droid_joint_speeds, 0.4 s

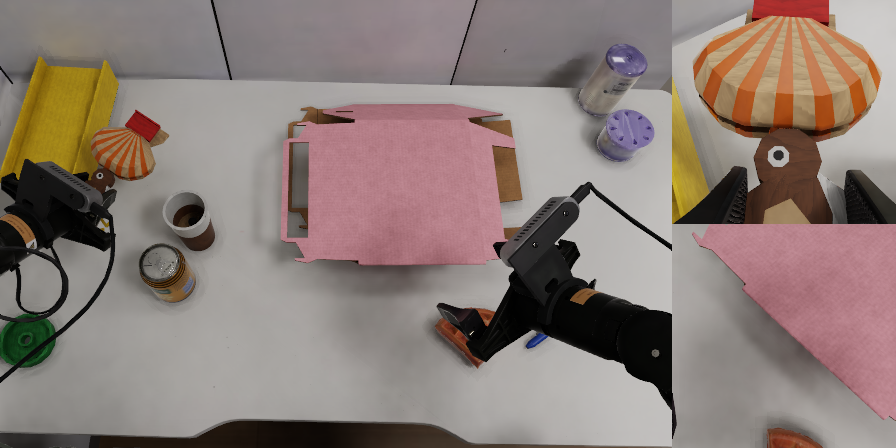R joints 16 56 -30 37 33 -53, 225 -163 215, 49 51 -71, 72 -69 0, 96. L joints 25 102 -38 76 -42 -29, 387 337 124, 75 -35 -57, -49 -86 -12, 40. Camera 10 5 863, 40 -1 -91, 0 -100 1

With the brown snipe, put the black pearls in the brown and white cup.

[0.00, 0.00, 0.00, 0.00, 0.00, 0.00, 0.04, 0.03, 0.32, -0.02, 0.02, 0.00, -0.01, 0.67]
